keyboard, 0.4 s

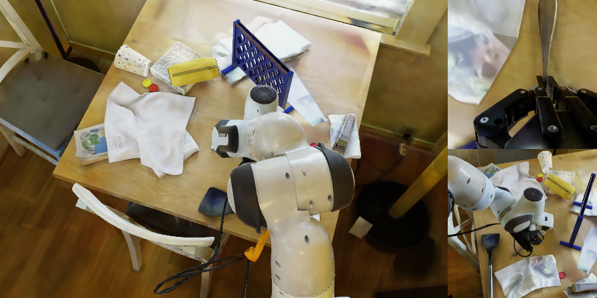R 99 1321 647, -1 100 -1, -99 -1 -16, 7. Camera 1367, 0 89 45, 100 0 0

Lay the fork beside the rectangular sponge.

> a49 r3 s13 q28 x7
